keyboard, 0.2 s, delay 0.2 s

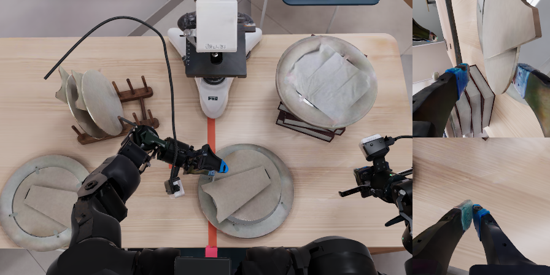R 334 881 233, -15 88 45, 95 0 31, 0. L 24 916 248, 87 42 -25, -40 91 12, 44. Camera 998, -1 94 34, 100 1 0

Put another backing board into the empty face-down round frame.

L> d2 f7 s1 i2 j7 z18
